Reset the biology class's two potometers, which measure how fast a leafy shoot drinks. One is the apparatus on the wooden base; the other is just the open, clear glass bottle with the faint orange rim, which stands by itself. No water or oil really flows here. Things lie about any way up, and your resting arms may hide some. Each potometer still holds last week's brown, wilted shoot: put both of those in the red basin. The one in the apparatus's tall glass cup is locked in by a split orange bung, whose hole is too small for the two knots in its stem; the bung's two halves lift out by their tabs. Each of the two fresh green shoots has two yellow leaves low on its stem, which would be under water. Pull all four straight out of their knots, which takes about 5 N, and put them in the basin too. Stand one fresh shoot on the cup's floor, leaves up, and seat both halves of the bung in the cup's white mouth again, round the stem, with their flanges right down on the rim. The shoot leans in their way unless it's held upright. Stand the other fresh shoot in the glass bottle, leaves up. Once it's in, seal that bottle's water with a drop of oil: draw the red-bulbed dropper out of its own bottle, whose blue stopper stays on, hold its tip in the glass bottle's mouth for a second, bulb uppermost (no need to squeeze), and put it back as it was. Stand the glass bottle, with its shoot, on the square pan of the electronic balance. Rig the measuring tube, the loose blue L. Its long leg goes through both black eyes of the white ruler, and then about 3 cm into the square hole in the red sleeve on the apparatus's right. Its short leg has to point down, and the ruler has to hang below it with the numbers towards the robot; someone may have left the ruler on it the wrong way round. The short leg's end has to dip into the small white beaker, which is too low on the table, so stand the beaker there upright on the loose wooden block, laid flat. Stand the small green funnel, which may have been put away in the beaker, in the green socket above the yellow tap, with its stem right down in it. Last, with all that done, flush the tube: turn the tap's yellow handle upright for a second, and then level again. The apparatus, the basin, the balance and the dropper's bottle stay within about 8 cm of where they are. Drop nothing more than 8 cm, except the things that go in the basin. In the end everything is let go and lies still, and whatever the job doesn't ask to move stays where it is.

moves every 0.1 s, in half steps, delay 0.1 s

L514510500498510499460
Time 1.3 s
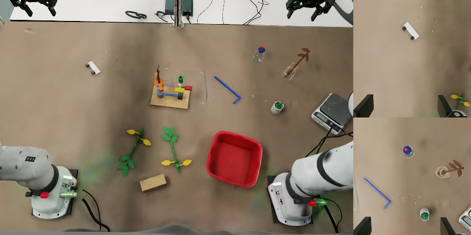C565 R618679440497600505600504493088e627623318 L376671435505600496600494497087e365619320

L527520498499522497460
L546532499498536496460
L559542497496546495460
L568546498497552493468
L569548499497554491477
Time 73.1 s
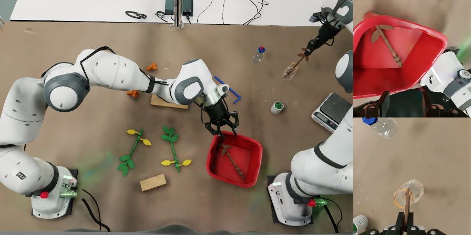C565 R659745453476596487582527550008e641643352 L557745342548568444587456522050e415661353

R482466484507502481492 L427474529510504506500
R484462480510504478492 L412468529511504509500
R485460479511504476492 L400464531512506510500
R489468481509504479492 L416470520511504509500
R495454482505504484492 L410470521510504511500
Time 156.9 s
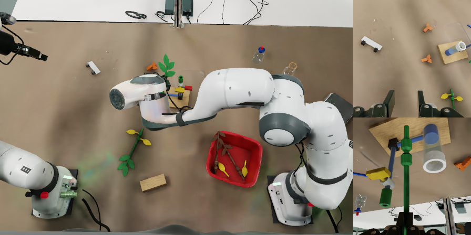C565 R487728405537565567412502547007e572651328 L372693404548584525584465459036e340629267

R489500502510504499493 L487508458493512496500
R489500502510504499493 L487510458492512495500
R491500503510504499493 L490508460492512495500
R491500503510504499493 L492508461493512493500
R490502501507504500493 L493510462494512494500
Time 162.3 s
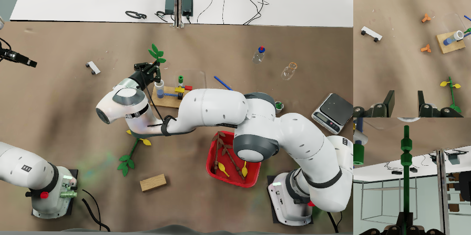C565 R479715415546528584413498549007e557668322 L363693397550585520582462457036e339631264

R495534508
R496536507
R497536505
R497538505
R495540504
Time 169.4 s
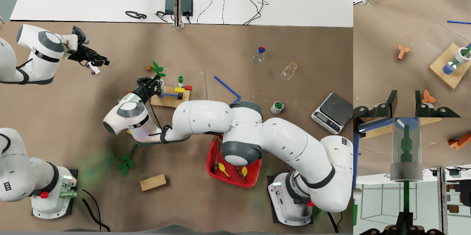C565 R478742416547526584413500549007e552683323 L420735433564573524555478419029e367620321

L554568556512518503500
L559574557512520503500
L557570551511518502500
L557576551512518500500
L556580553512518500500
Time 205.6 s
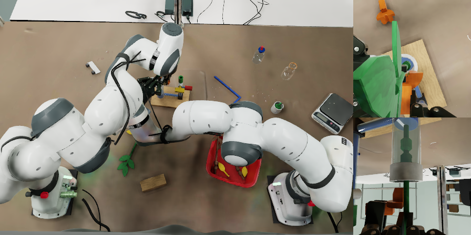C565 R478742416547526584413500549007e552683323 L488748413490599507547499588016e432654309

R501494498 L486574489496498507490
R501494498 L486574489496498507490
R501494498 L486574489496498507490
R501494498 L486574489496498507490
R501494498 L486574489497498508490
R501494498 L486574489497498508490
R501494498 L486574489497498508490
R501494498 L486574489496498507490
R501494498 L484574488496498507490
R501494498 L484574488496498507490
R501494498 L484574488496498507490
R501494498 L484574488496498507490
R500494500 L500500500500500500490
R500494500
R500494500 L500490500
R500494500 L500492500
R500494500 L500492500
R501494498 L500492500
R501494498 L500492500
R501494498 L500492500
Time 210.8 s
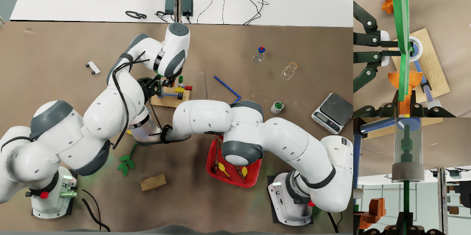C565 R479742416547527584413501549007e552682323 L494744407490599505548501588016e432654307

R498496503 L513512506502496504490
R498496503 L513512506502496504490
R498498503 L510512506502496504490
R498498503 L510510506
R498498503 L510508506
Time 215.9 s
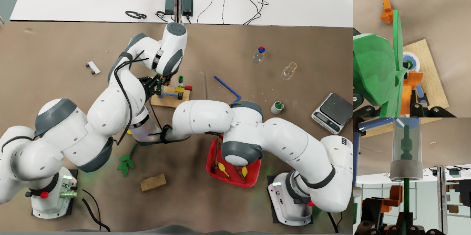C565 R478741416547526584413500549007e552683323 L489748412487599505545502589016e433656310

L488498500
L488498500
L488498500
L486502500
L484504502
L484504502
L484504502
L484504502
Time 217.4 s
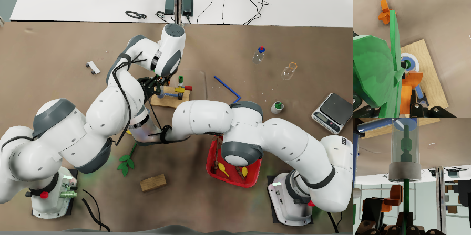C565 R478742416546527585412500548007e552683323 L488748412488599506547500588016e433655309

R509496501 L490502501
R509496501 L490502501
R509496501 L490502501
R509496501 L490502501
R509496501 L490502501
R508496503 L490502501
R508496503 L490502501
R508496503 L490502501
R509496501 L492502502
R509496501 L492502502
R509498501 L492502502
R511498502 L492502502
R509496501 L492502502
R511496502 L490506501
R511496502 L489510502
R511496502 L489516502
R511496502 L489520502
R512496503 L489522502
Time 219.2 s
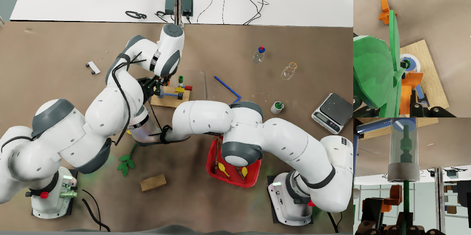C565 R477742416545527585412500547007e552683323 L488749412488599506547500588016e432654309

R513494501 L487526501
R513494501 L487530501
R513494501 L487534501
R513494501 L486538503
R513494501 L486542503
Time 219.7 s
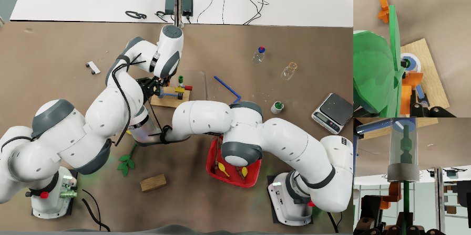C565 R477742416545527585412500547007e552683323 L488750411489599506547499588016e432654308

R513494501 L486540503
R513494501 L486546503
R513494501 L486552503
R513494501 L486554503
R513494501 L486554503
R513494501 L486554503
R513494501 L486554503
R513494501 L486554503
R513494501 L486552503
R513494501 L486552503
R513494501 L486552503
R513494501 L486552503
R513494501 L486552503
R513494501 L486552503
R513494501 L486552503
R513494501 L486552503
R513494501 L486552503
R513494501 L500500500500500500490
R513494501
R513494501
R513494501
R513494501
R513494501
R513494501
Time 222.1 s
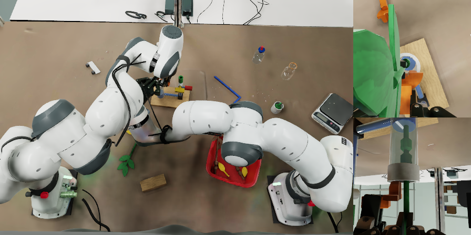C565 R477742416545527585412500547007e552683323 L488750412490599507547499588016e432654308

R513494501
R513494501
R513494501
R513494501
R513494501
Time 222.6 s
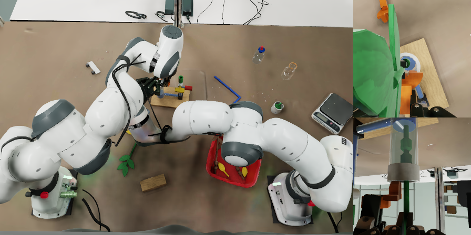C565 R477742416546527585412500547007e552683323 L488750412490599507547499588016e432654308

R513494501 L505502496
R512494500 L513500491
R512494500 L520500487
R511494502 L525500483
R511496502 L532496480
R508498503 L538490477
R505498503 L542484475498498503490
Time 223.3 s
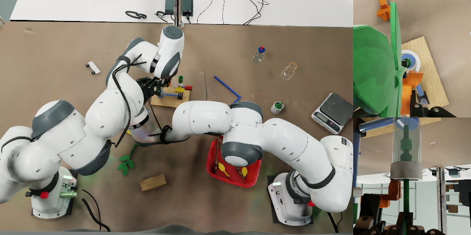C565 R478741416547526584413500549007e552683323 L489750411490599507548499588016e432654308

R501500503 L545478474497498505490
R497502505 L542480479497496505490
R493504503 L536484488
R492506502 L529488495
R490506501 L527492498502496504490
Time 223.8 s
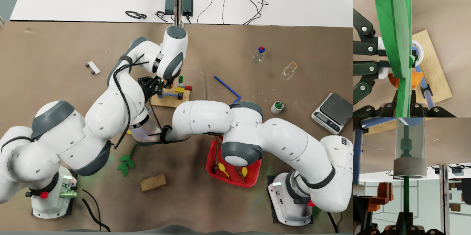C565 R480741416549525584413501550007e552683323 L492748408490599505548501588016e433654307

R490506501 L524492499
R490506501 L526492500
R490506501 L526492500
R490506501 L526492500
R490506501 L526492500
R490506501 L526492500
R491506499 L523492501
R494504498 L521492501
R498502499 L516494501
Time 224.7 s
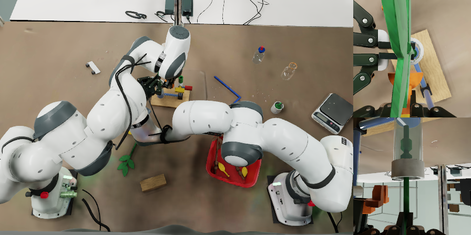C565 R479741416548526584413500549007e552683323 L493748407488599505547501589016e433656308

R498502499 L513496499
L513494499
L511496498
L508496498
L507498497
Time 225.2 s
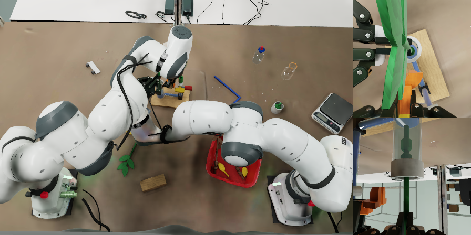C565 R479741416547526584413500549007e552683323 L494747408488599506546501589016e434656308

L507498497
L507498497
L508498495
L508498495
L508498495
L507498497
L507498497
L507498497
L507498497
L507498497
L504498498
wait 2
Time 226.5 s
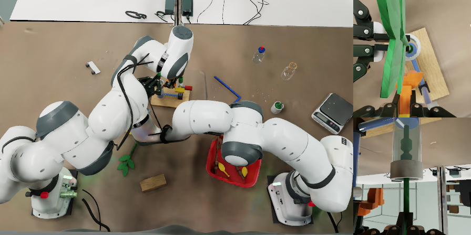C565 R478741416547527584413500549007e552683323 L495747408488599506547501588016e434656308

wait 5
L492500502
L484500506
L479502510
L475504510
L477506506
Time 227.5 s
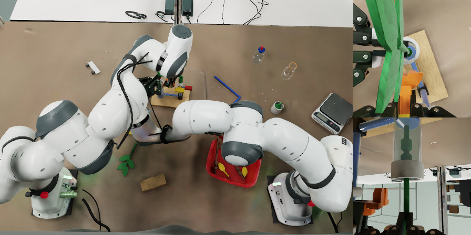C565 R479741416547527584413500549007e552682323 L494747409487599506546501589016e434657309

L476508504
L479508503
L479508503
L478506508499506497490
L477504509500506496490
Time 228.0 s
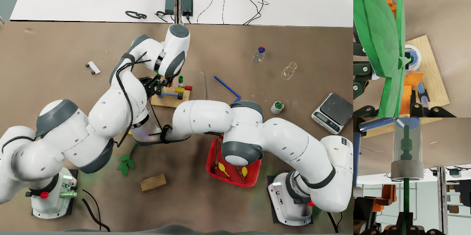C565 R479741416547527584413500549007e552682323 L491748410486599505544502590016e434657309

L476500511500506496490
L476498511500506496490
L480498509500506496490
L486496507503506495490
L487498506503506495490
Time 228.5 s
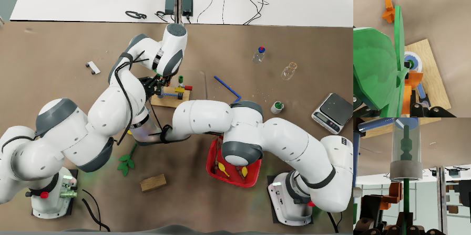C565 R478741416547527584413500548007e552682323 L488749411486599504545503589016e433656310

L487498506502506497490
L487498506502506497490
L487498506502506497490
L487498506502506497490
L487498506502506497490
L487498506502506497490
L488498504
L486498503
L486498503
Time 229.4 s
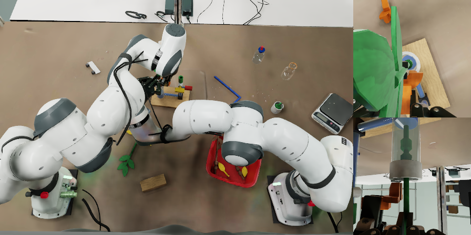C565 R478741416547527584412500548007e552682323 L488749411487599505547501588016e433655310

L486500503
L486500503
L486500503
L486500503
L485504505
R504500500 L485508505
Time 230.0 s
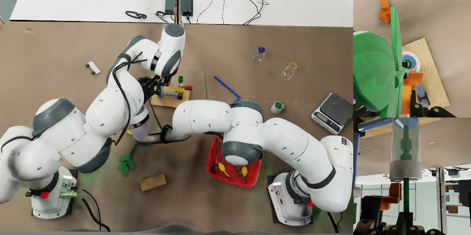C565 R478741416546527584412500548007e552682323 L488749411488599505547501588016e432655309

R504500500 L485508505
R504500500 L485506505
R504500500 L485506505
R504500500 L485506505
R504500500 L485506505
R504500500 L485506505
R504500500 L485506505
R504500500 L485506505
R504500500 L485506505
R504500500 L485506505
R504500500 L485506505
R504500500 L485506505
R504500500 L485506505
R504500500 L485506505
R504500500 L485506505
R504500500 L485506505
R504500500 L485506505
R504500500 L484506506
R504500500 L485506505
R504500500 L485506505
R504500500 L485506505
R504500500 L485506505
R504500500 L485506505
R504500500 L482512505
R504500500 L482516505
R506500502 L480520506500498500490
R506498502 L480524506
R506498502 L480528506
R509494501 L480530506
R509494501 L480536506
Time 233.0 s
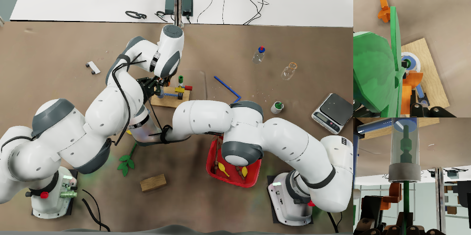C565 R477742416546527585412500547007e552682323 L488750411489599506547500588016e432654309

R509494501 L478542505
R509494501 L478542505
R509494501 L478546505
R509494501 L478552505
R509494501 L478552505
R509494501 L478552505
R509494501 L478552505
R509494501 L478552505
R509494501 L478552505
R509494501 L478552505
R509494501 L478552505
R509494501 L478552505
R509494501 L478552505
R509494501 L478552505
R509494501 L478552505
R509494501 L478552505
R509494501 L478552505
R509494501 L478552505
R509494501 L500500500500500500490
R509494501
R508494503
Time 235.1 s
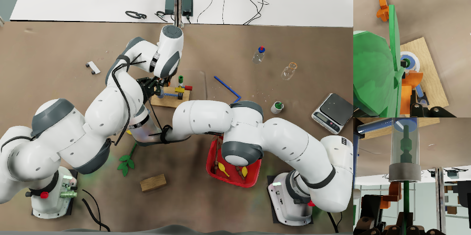C565 R478742416546527585412500548007e552682323 L489750412490599506547499588016e432654308

R506496502
R503496502 L494504501
R502496501 L494504501
R502496501 L494504501
R502496501 L494504501
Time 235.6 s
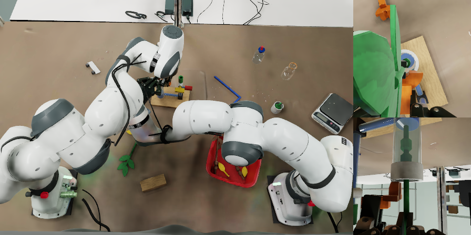C565 R478742416547527584412500548007e552682323 L489749411491599507548498588016e432654308

L494504501
L494504501
L494504501
L494504501
L494504501
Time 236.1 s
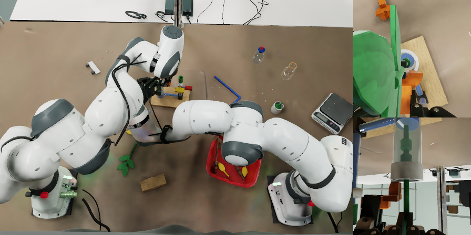C565 R478742416547527584412500548007e552682323 L489749411491599507548498588016e432654308

L499504497
L505504492
L510504488
L515504484
L520498480
R496500502 L527492477
R493500503 L530488476497496505490
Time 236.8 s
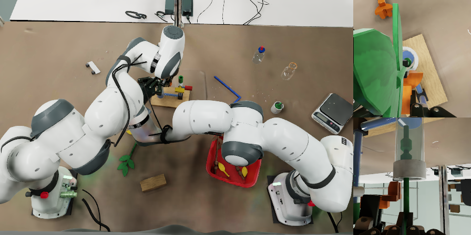C565 R479741416548526584413500550007e552682323 L490749411491599507548498588016e432654308

R492502502 L530484476495494508490
R487504501 L526486481496494507490
R487504501 L524490489498494506490
R487504501 L518496495498494506490
R487504501 L515498495498494506490
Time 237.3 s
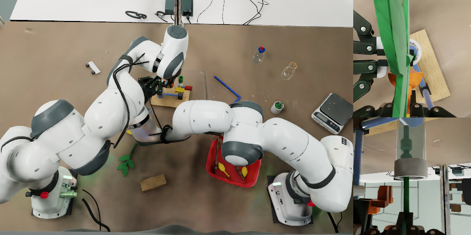C565 R480741416549525584414500550007e552682323 L492747408490599506549500587016e432654308

R487504501 L516498498500494504490
R487504501 L516500498500494504490
R487504501 L517500496500494504490
R487504501 L517500496500494504490
R490502501 L517500496500494504490
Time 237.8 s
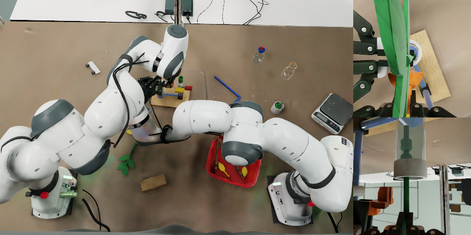C565 R480741416548526584413500550007e552682323 L492747408490599505548500588016e432654308

R493502500 L517500496500494504490
R496500500 L517500496500496504490
L517500499
L515502503
L511504502
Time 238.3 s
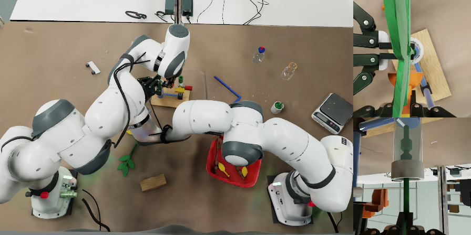C565 R479741416547526584413500549007e552682323 L493747407489599504547501588016e432654308

L511504502
L510502499
L510502499
L510502499
L510502499
L510502499
L509502501
L506502502
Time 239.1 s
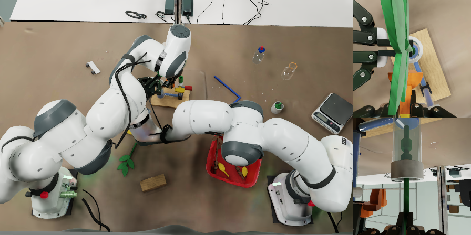C565 R479741416547527584413500549007e552682323 L494747407488599505547501588016e433655308

L503502502
hold
hold
hold
hold
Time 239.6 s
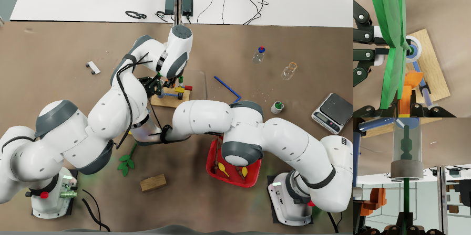C565 R478741416547527584413500549007e552682323 L494747408488599505547501588016e434656309

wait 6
L493504503
L486508507
L479510510
L476512511
L477512509
L478512508
L480512506
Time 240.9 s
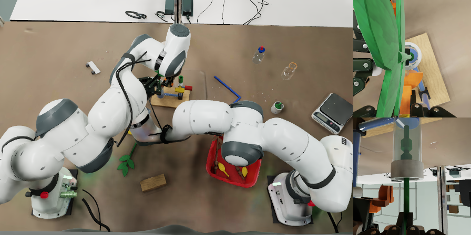C565 R478741416547527584413500549007e552682323 L492748409487599504545502589016e433656310

L481514507
L479510510500506496490
L478508512500506496490
L484506511502506494490
L484502511502506494490
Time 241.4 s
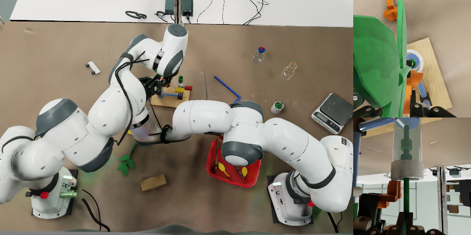C565 R478741416547527584413500549007e552682323 L489750410486599503544503590016e433656310

L482502510502506494490
L482502510502506494490
L482502510502504494490
L483500508502504494490
L483500508502504494490
L483500508502504494490
L483500508502504494490
L483500508502504494490
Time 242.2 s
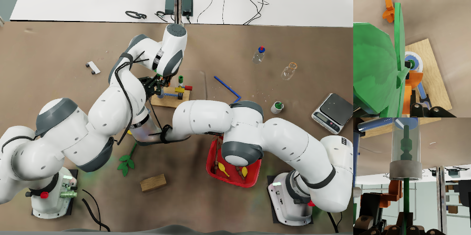C565 R478741416546527584412500548007e552682323 L488750411486599503545503589016e433656310

L481500507
L480502506
R504502498 L479502503
R507502497 L481504504
R507502497 L481504504
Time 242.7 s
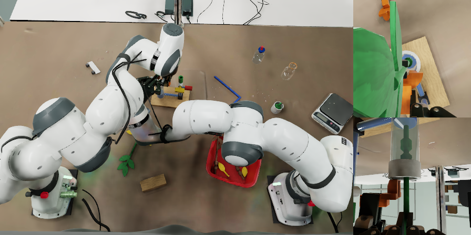C565 R478741416546527585412500548007e552682323 L489749411490599504546501589016e432655310

R508502498 L481504504
R508502498 L481504504
R508502498 L480506506
R508502498 L477510506
R508502498 L477510506
R508502498 L477508506
R508500498 L478508505
R508500498 L480506506
R508500498 L480506506
R508500498 L480506506
R508500498 L478506505
R508500498 L480506506
R508500498 L480506506
R508500498 L478506505
R508500498 L478506505
R508500498 L478506505
R508500498 L478506505
R508500498 L478506505
R508500498 L478506505
R508500498 L478506505
R508500498 L478506505
R508500498 L478506505
R508500498 L478506505
R508500498 L478506505
R508500498 L478506505
R508500498 L478506505
R508500498 L478506505
R508500498 L483506504
R508500498 L488504500
R508500498 L492504497
R508500498 L496502495
R508500498 L500500493
R508500498 L504496491
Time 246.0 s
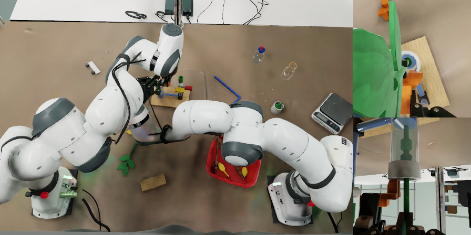C565 R478741416546527585412500548007e552682323 L489750411490599504546501589016e432655309

R507500500 L508490488
L509484489
L510476488
L511470486
R494504501 L511458486
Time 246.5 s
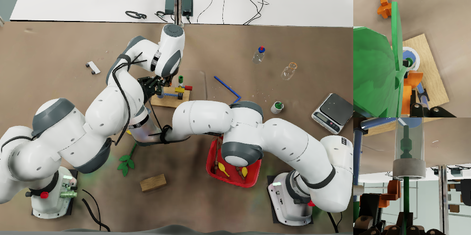C565 R479741416548526584413501549007e552683323 L490749411491599505547500588016e432654309

R493504503 L512448484
R492504502 L516442479497500505490
R492502502 L521438475498502503490
R491506503 L527430472498506503490
R491508503 L532422473501512503490
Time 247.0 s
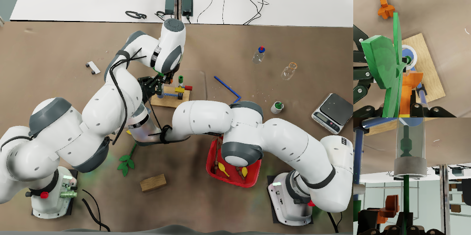C565 R480740416549526583414501550007e552683323 L492742411492600505549499587016e431653309

R492508502 L537418472501518503490
R491508503 L542422468499524502490
R491508503 L545428467500528500490
R492508502 L548428469500532500490
R491508503 L548432466498532499490
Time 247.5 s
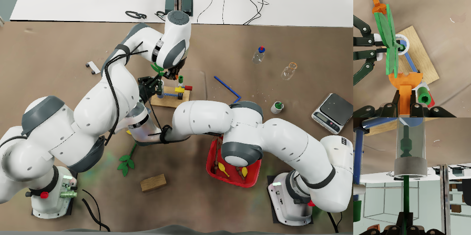C565 R480740416549526583414501550007e552683323 L498731409495600508557497582016e429650308

R491506503 L549436465498534499490
R491506503 L549440465500534500490
R491506503 L549444465500534500490
R491506503 L547450468500534500490
R491506503 L544454472498536499490
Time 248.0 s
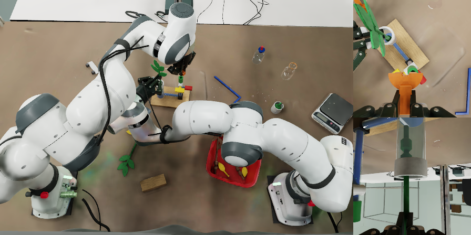C565 R480741416549526583414501550007e552683323 L506719406501599510573492567016e427647309

R491506503 L539462480498536499490
R491506503 L534470488498536499490
R493504503 L530478498500534500490
R496502502 L529482502500534500490
L524496515501534498490
